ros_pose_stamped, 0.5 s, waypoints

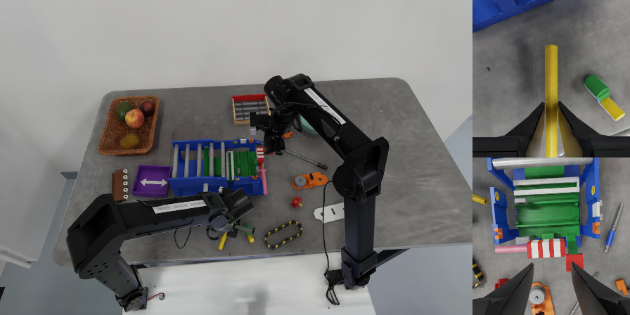R 374 -107 176, 1 26 -97, 100 -8 -2, 41. L 174 37 45, 24 -10 -97, -39 -92 0, 13. Camera -134 23 865, 57 -4 -82, -8 -100 -1
right_pose: {position: {x: 0.3738, y: -0.1066, z: 0.1763}, orientation: {x: -0.730, y: -0.671, z: -0.090, w: 0.093}}
right_gripper: {position: 0.0411}
left_pose: {position: {x: 0.1737, y: 0.0367, z: 0.0447}, orientation: {x: 0.971, y: -0.199, z: 0.128, w: 0.026}}
left_gripper: {position: 0.0126}

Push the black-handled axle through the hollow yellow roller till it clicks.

right_pose: {position: {x: 0.3852, y: -0.1319, z: 0.1651}, orientation: {x: -0.743, y: -0.651, z: -0.108, w: 0.111}}
right_gripper: {position: 0.0401}
left_pose: {position: {x: 0.1794, y: 0.0236, z: 0.1198}, orientation: {x: 0.972, y: -0.197, z: 0.126, w: 0.025}}
left_gripper: {position: 0.0000}
